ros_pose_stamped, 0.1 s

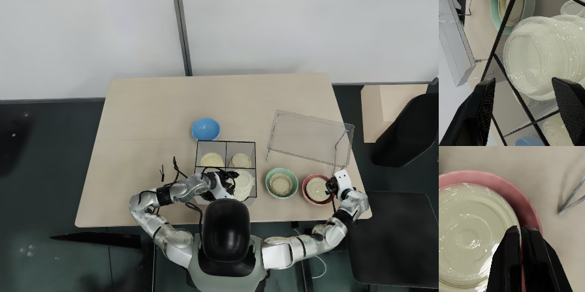R 304 -406 61, 65 25 -71, 37 -93 2, 4. L 262 -15 168, 36 -71 -61, -39 48 -79, 49. Camera -122 11 1078, 50 3 -86, 5 -100 -1
right_pose: {position: {x: 0.3041, y: -0.4061, z: 0.0607}, orientation: {x: -0.909, y: -0.178, z: -0.373, w: 0.063}}
right_gripper: {position: 0.0035}
left_pose: {position: {x: 0.2621, y: -0.0152, z: 0.1683}, orientation: {x: -0.265, y: 0.857, z: -0.437, w: 0.073}}
left_gripper: {position: 0.0494}

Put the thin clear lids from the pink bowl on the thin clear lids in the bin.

right_pose: {position: {x: 0.3032, y: -0.4040, z: 0.0735}, orientation: {x: -0.910, y: -0.173, z: -0.371, w: 0.070}}
right_gripper: {position: 0.0000}
left_pose: {position: {x: 0.2586, y: -0.0110, z: 0.1717}, orientation: {x: -0.268, y: 0.857, z: -0.435, w: 0.067}}
left_gripper: {position: 0.0523}
